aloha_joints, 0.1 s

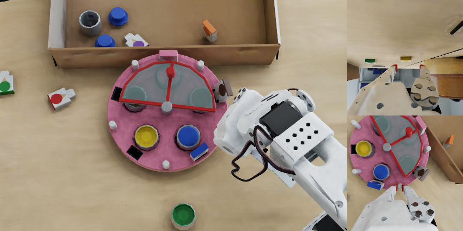R joints -39 -35 39 56 -70, 169 -84 50, 39 22 -90, 76 -62 18, 8. L joints -19 -89 93 32 94, 170 254 27, 78 24 -58, -29 96 1, 37. Camera -120 -2 700, 42 -3 -91, -4 -100 1
[-0.335, -1.558, 1.615, 0.560, 1.642, 0.32, -0.689, -0.605, 0.684, 0.972, -1.223, 0.07]

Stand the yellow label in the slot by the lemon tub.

[-0.333, -1.061, 1.633, -0.013, 1.645, 0.31, -0.740, -0.645, 0.723, 0.966, -1.189, 0.00]
